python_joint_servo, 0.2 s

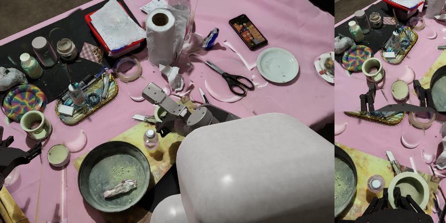R joints 28 19 -59 -111 79 65 -59, 377 61 154, 47 35 -81, 67 -73 8, 13. L joints 30 31 -46 -112 -14 38 -58, 361 437 214, 76 -29 -58, -36 -93 -1, 72. Camera 5 113 1034, 41 -8 -91, -19 -98 0
right.servo_j([0.488, 0.324, -1.022, -1.944, 1.383, 1.133, -1.031])
right.gripper.move(0.013)
left.servo_j([0.528, 0.544, -0.800, -1.962, -0.237, 0.661, -1.012])
left.gripper.move(0.072)

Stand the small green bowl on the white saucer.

right.servo_j([0.498, 0.484, -0.960, -1.987, 1.429, 1.069, -1.001])
right.gripper.move(0.000)
left.servo_j([0.530, 0.546, -0.799, -1.962, -0.242, 0.660, -1.008])
